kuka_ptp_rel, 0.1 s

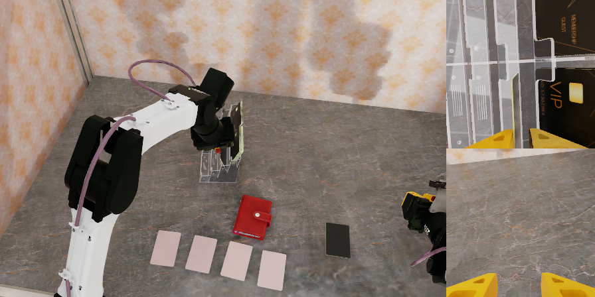R joints -14 91 24 44 -20 0, 391 -342 97, 92 13 -36, 9 -99 -14, 27. L joints -17 121 100 -42 3 -33, 478 117 98, 40 -19 -90, 14 -95 26, 10. Camera -193 -1 868, 64 11 -76, 17 -99 0

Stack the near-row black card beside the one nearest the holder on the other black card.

R: GRIP(28.2)
L: PTP_REL {A1 -0.02, A2 0.08, A3 0.00, A4 0.05, A5 0.00, A6 -0.03}
L: GRIP(9.3)
